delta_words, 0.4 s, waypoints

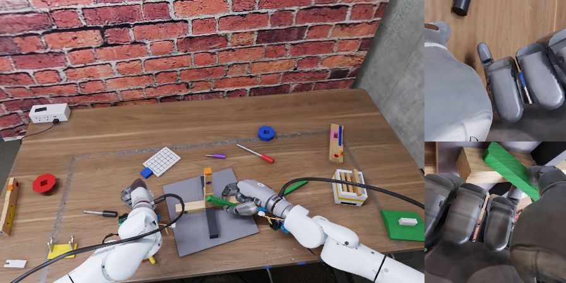R 37 822 443, -66 75 -5, 5 -1 -100, 9, tips -51 -156 226, -50 -172 227, -26 -147 132, -5 -150 127, 11 -158 120. L -266 833 426, -83 55 7, 8 0 100, 36, tips -75 145 217, -74 191 218, -34 149 119, -14 153 120, 4 157 115. Camera 873, 0 76 65, 100 0 0

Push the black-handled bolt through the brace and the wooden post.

R right 0 tipaway 0 close 9t500500500i500500500r500500500 L left 18 down 17 near 11 cw 1 tipleft 3 close 1t500499500i500500500m500500500l500500500
